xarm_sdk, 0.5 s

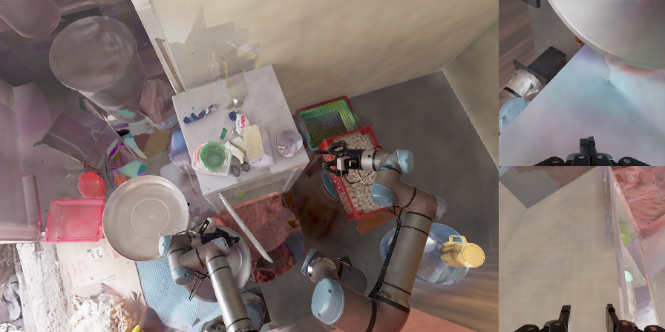R 501 -237 583, 46 61 -64, -84 54 -8, 38. L 312 182 387, -19 -84 -51, 84 13 -52, 1. Camera 266 142 1705, 25 -9 -96, -31 -95 0
right.set_servo_cartesian([501.2, -237.2, 582.8, -172.9, 49.7, -117.5])
right.set_gripper_position(365)
left.set_servo_cartesian([312.4, 181.7, 387.2, -134.5, 43.2, 133.6])
left.set_gripper_position(10)

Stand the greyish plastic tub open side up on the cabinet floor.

right.set_servo_cartesian([499.9, -223.9, 621.3, -171.8, 49.3, -113.9])
right.set_gripper_position(367)
left.set_servo_cartesian([312.4, 181.6, 387.2, -134.5, 43.2, 133.6])
left.set_gripper_position(6)
